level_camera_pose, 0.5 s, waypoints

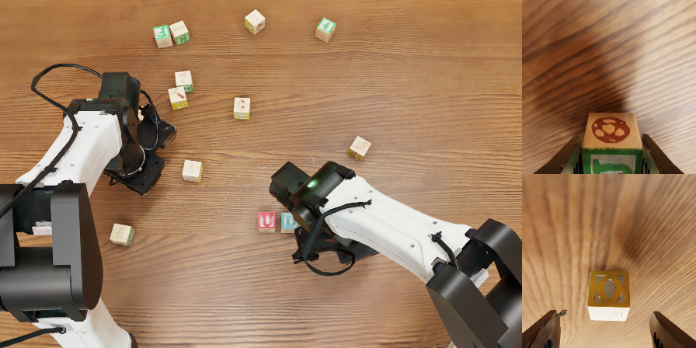R 183 841 195, 47 88 11, -27 2 96, 54. L -207 865 296, 1 100 1, 87 0 -49, 29. Camera 892, 1 94 33, 100 -1 0
R546710299547588511473502596054 L448716324501600501587500451029

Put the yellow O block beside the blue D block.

R550718300546588511473502596054 L448717324500600500587500451000
